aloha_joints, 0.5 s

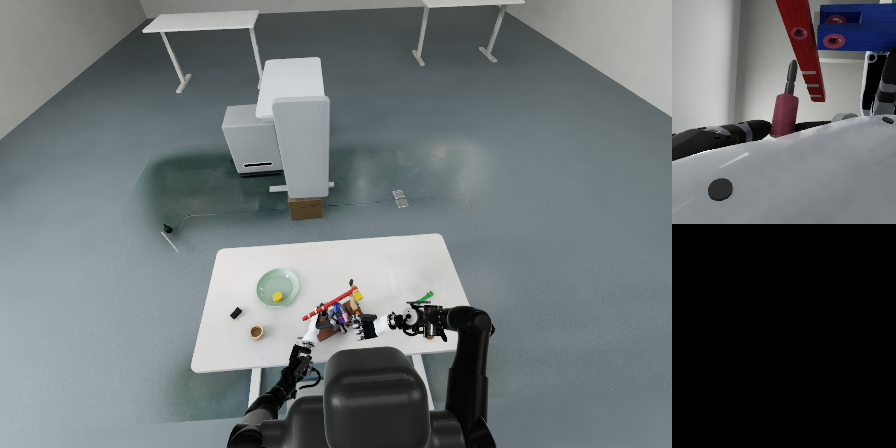R joints 96 -22 -50 85 73 25 -13, 379 -7 194, 33 92 21, 8 19 -98, 15, tips -26 119 184, -32 161 205, -38 125 157, -59 130 148, -79 136 140. L joints -20 -6 -44 -43 57 14 -38, 455 33 116, 32 -90 29, 95 31 -7, 26, tips 10 117 196, 12 177 203, 23 127 151, 45 133 146, 66 138 140. Camera -45 34 1238, 65 -2 -76, -5 -100 -2
[-0.349, -0.110, -0.775, -0.756, 0.990, 0.236, -0.670, 0.28, 0.010, 0.117, 0.196, 0.012, 0.177, 0.203, 0.023, 0.127, 0.151, 0.045, 0.133, 0.146, 0.066, 0.138, 0.140, 1.676, -0.378, -0.867, 1.475, 1.278, 0.436, -0.225, 0.16, -0.026, 0.119, 0.184, -0.032, 0.161, 0.205, -0.038, 0.125, 0.157, -0.059, 0.130, 0.148, -0.079, 0.136, 0.140]

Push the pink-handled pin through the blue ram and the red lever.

[-0.331, -0.078, -0.773, -0.853, 0.995, 0.266, -0.613, 0.00, 0.010, 0.116, 0.196, 0.012, 0.177, 0.203, 0.023, 0.127, 0.151, 0.045, 0.133, 0.146, 0.066, 0.138, 0.140, 1.676, -0.377, -0.867, 1.475, 1.278, 0.436, -0.225, 0.00, -0.026, 0.119, 0.184, -0.032, 0.161, 0.205, -0.038, 0.125, 0.157, -0.059, 0.130, 0.148, -0.079, 0.136, 0.140]
